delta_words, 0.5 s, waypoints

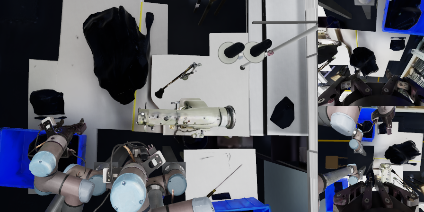R -59 755 -176, 0 100 0, 1 0 100, 9. L -385 968 -28, -1 87 49, -100 -1 -1, 87. Camera 1485, 2 100 4, 100 -2 0

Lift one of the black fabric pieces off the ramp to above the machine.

R left 3 up 2 close 9
